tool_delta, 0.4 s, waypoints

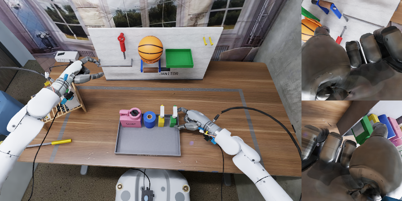R 130 797 364, -70 71 5, -6 1 -100, 64, tips -64 -124 237, -62 -201 238, -27 -138 139, -6 -140 136, 14 -147 129. L -234 561 505, 74 58 35, -42 0 91, 51, tips -64 126 239, -66 190 240, -27 136 142, -7 138 139, 12 145 130. Camera 853, -1 85 52, 100 1 0

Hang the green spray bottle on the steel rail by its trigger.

R500500515499500500459t506488499i505515499 L500500500500500500499t500499500i500501500
